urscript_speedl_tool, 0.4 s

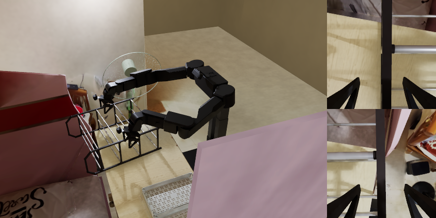R -422 1177 1710, -35 91 -21, -50 1 87, 70. L -217 1180 1356, -35 91 -21, -51 1 86, 69. Base. Camera 1331, 0 56 83, 100 0 0

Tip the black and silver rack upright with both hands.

speedl(in_tool([-0.003, 0.000, 0.003, 0.00, -0.01, 0.00]), a=5) # right
rq_move(83) # right
speedl(in_tool([0.000, 0.000, 0.000, 0.00, 0.00, 0.00]), a=5) # left
rq_move(84) # left
set_base([0.000, 0.000, 0.000])
